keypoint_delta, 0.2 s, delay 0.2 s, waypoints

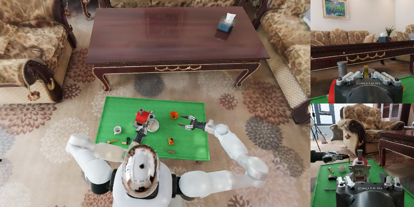R 217 1172 543, -89 26 38, 39 0 92, 68. L -35 1215 553, 39 1 92, 92 7 -39, 12. Camera 1651, 2 86 51, 100 -2 0

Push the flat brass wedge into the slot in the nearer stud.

R500501500498500497502500505 L502507502489497505511499495
